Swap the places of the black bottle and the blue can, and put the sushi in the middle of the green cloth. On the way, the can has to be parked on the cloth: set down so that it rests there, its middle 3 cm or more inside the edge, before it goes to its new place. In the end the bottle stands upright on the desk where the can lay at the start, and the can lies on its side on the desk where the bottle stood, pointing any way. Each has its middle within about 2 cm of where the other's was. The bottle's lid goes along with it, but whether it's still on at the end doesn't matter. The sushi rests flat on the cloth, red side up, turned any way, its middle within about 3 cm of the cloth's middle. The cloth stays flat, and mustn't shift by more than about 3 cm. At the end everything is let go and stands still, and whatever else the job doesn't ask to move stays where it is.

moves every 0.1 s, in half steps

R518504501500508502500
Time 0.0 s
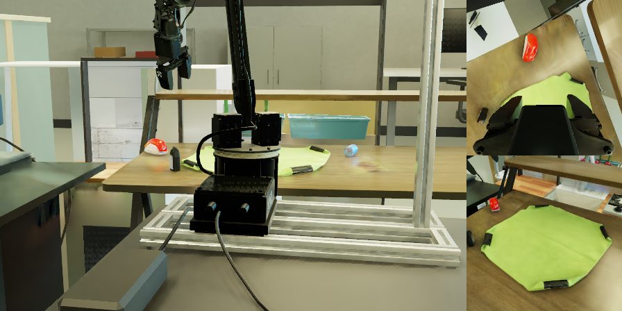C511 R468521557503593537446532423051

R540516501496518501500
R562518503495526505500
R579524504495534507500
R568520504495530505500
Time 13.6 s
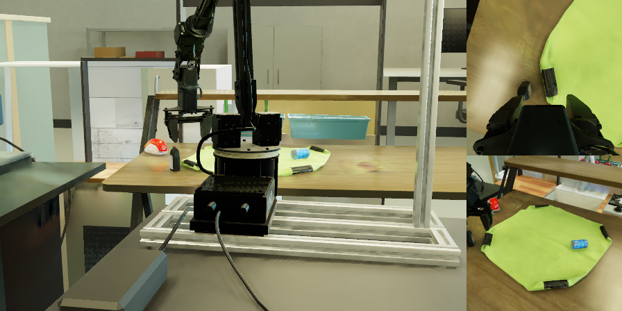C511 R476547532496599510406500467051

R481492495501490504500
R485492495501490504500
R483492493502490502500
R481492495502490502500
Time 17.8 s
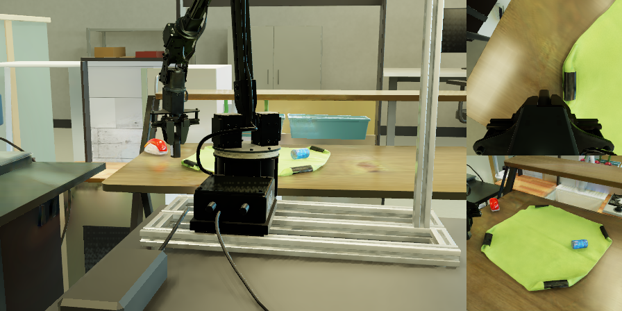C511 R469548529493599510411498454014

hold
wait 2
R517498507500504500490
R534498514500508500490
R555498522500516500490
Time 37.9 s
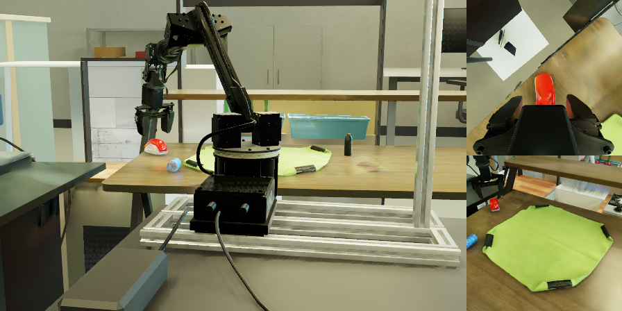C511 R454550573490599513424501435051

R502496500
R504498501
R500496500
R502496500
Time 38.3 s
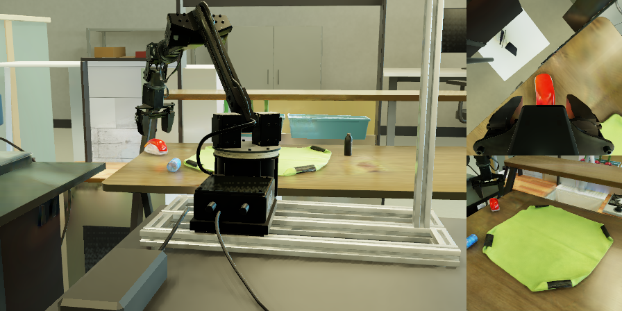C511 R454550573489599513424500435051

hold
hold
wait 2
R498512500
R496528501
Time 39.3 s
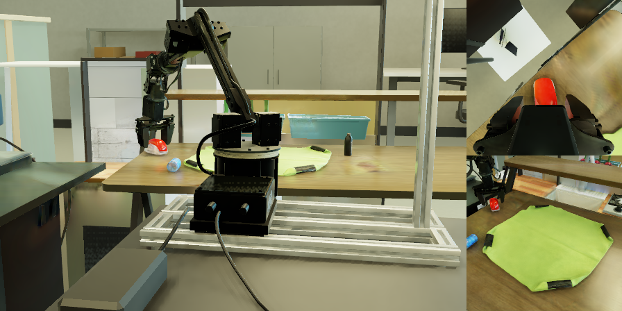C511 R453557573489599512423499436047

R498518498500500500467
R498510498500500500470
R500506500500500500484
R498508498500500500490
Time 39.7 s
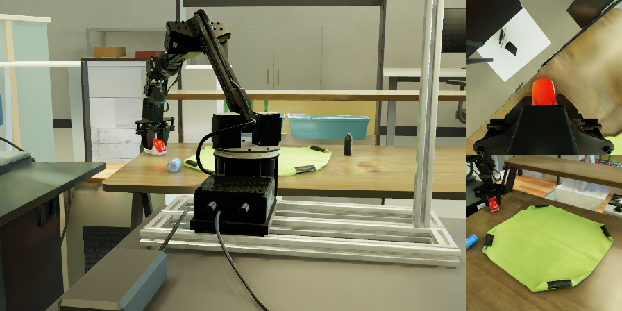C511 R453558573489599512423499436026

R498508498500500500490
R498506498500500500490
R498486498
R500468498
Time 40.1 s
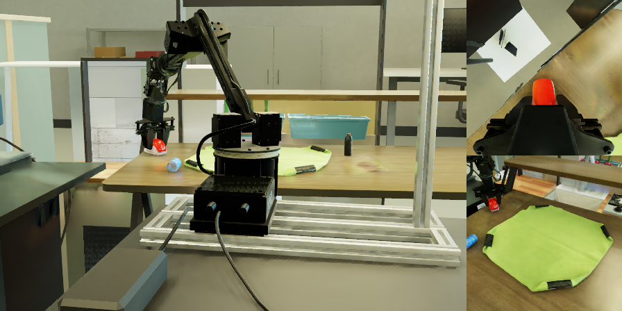C511 R453558573489599512423499436026

R500454498
R500444502
R497456504
R497470506
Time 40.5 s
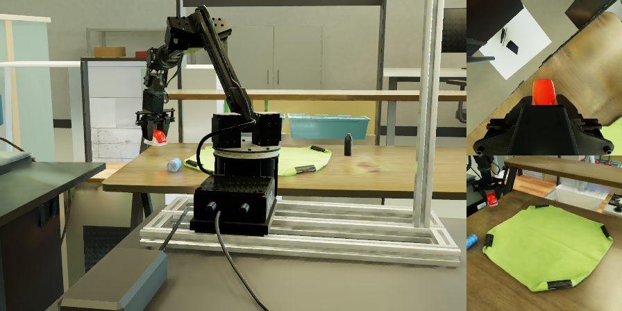C511 R454553572489599511424499436026

R498484502
R498486502
R498486502
R498486502
R498490500
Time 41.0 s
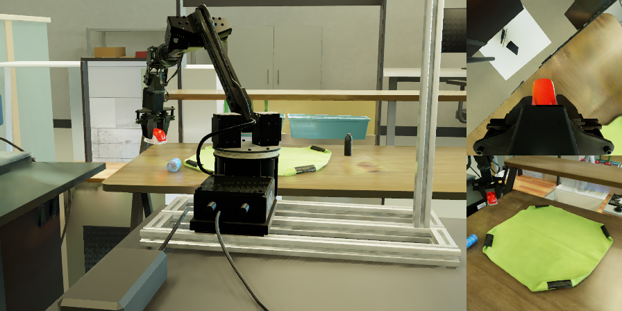C511 R454552573489599511424499436026

R498492502
hold
hold
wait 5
R517500495
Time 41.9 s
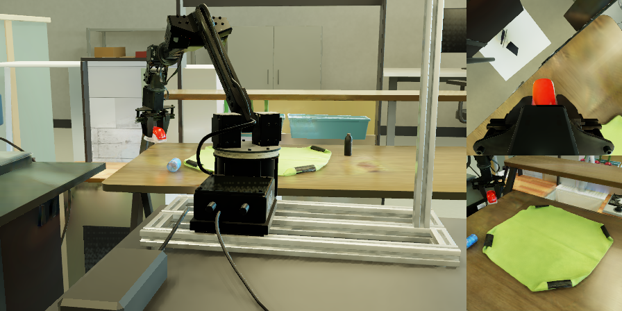C511 R454551572489599511424499436026

R532498492
R554498483
R571498480
R570496482
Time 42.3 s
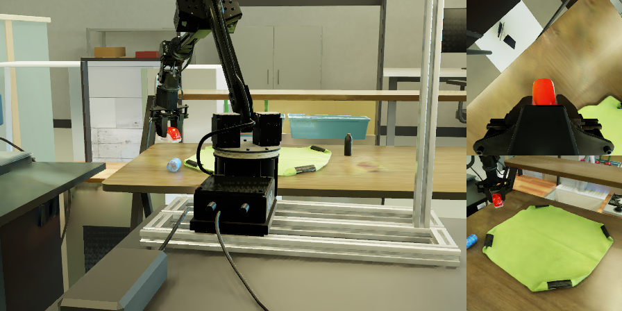C511 R462551569490599511424499435026

R570496482
R569498480
R571498478
R575498479
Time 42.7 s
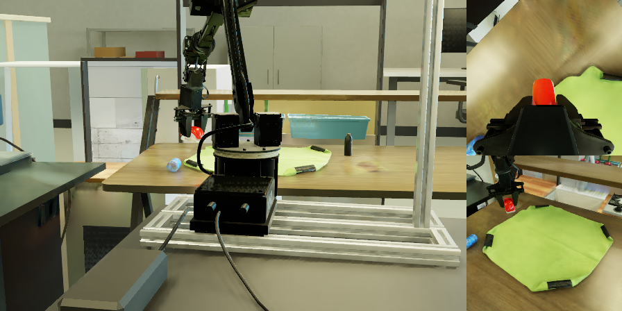C511 R477550565490599511424500435026

R573498477
R571498478
R573498479
R573500479
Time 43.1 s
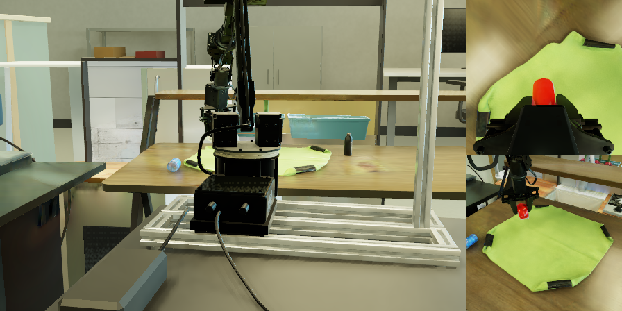C511 R489549561490599510425500434026

R573502479
R573506479
R567512479
R558510482
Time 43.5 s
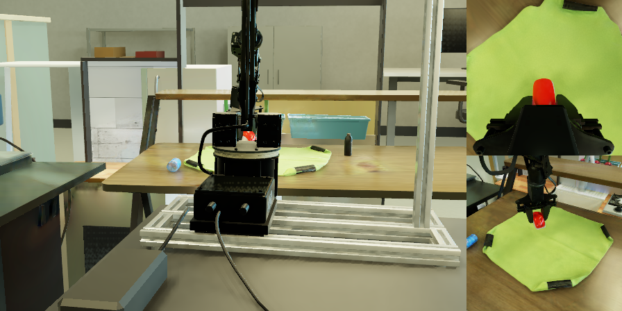C511 R504550557490599511424500435026

R539508487
R524516490
R516526493
R511528494
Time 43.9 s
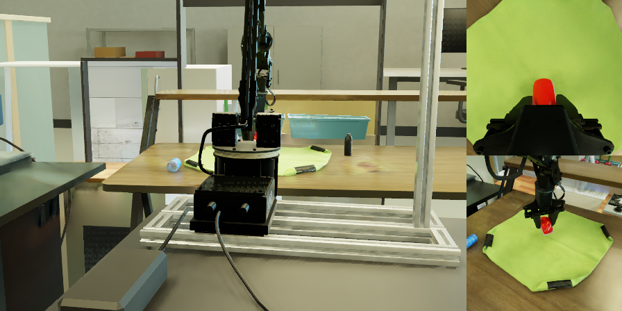C511 R509552556491599512424501435026

R512528492
R510528492
R506522491
R501522492
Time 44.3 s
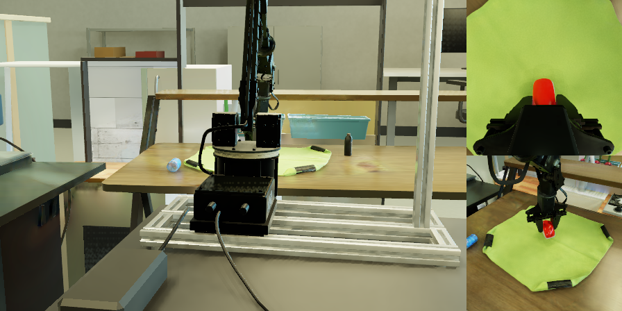C511 R510554556491599513424501435026

R501524496
R501528494
R501524494
R501518494498502502524
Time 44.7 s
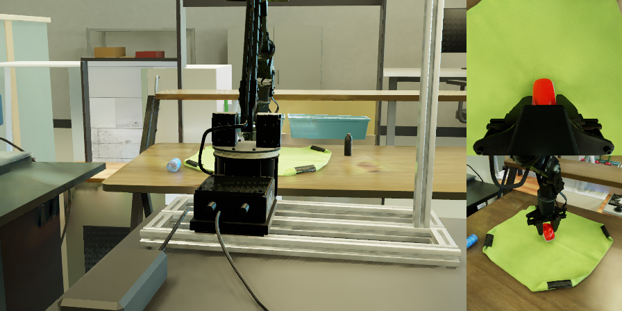C511 R510556556491599513424501435030

R501516494498502502524
R501514494498502502516
R501514496
R501514494
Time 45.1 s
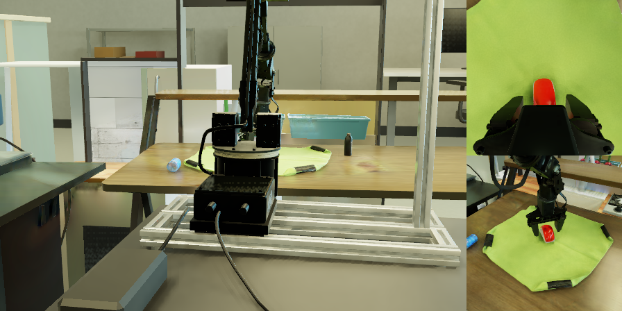C511 R510557556490599513424501436049

R501512494
R501508496
R503506496
hold
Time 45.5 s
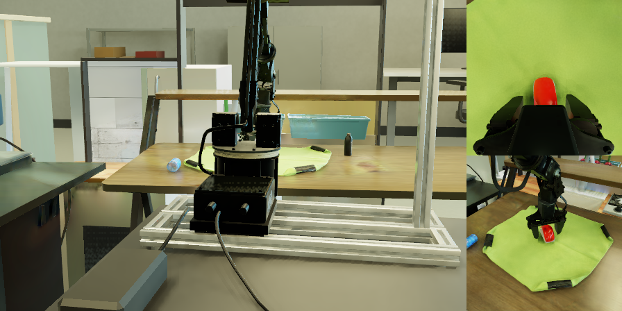C511 R510558555490599512423500436049

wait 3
R500488500
R498474500
R496444499
R494418499
R474416487
R453428477505500497500
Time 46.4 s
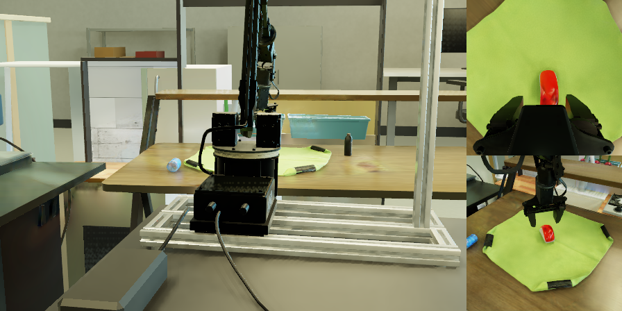C511 R509546553489599512422499438049

R461452481
R472476487503494496500
R486486489
R490486490
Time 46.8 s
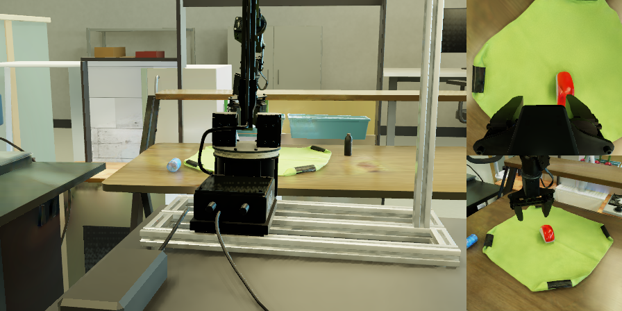C511 R503543549489599512423499437049

R491486494
R494490497
R498492500
R498492500
R498490500
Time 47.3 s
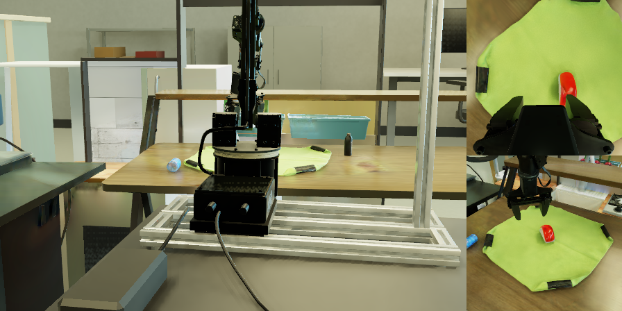C511 R503542549489599512423499437049

R498492500
R496494499
R500496500
hold
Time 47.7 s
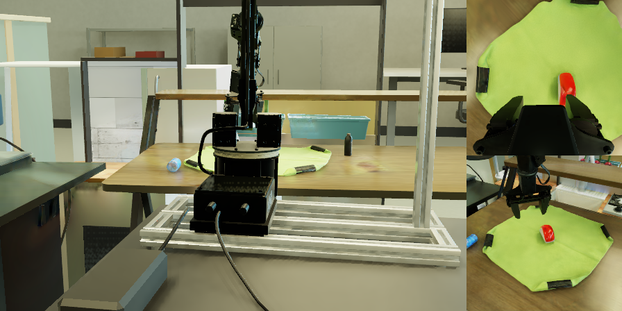C511 R502541549490599513423500436049

hold
hold
hold
hold
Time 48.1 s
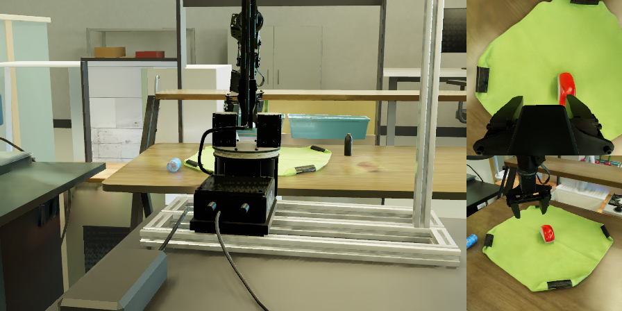C511 R502541549490599513423501436049

hold
hold
hold
hold
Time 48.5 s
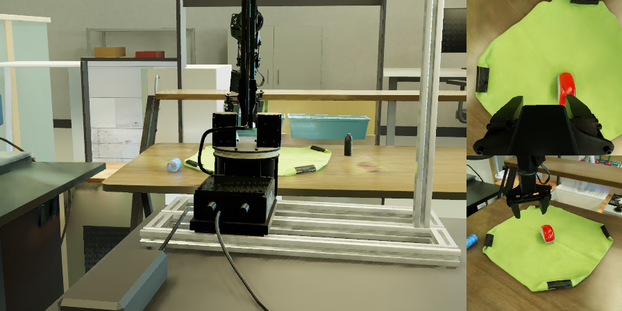C511 R502541549490599513423501436049

hold
hold
hold
hold
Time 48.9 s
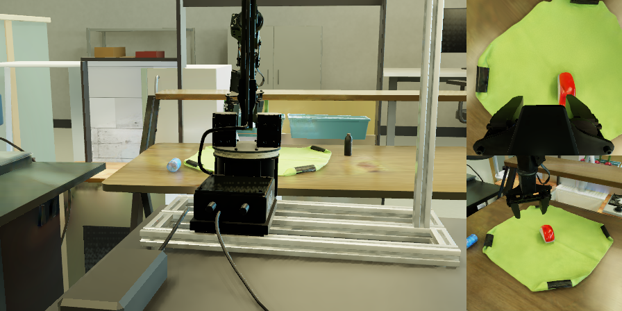C511 R502541549490599513423501436049

done
